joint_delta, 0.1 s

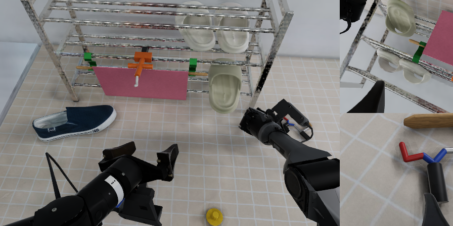R joints 15 131 -90 -60 56 109, 502 -316 32, 39 -62 -68, -83 -55 2, 36. L joints -64 63 -51 58 40 84, 254 69 284, 81 -39 -44, 21 89 -41, 99. Camera 10 11 764, 58 5 -81, 8 -100 0

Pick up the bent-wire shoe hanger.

R487518491488474505499 L500500500500500500501
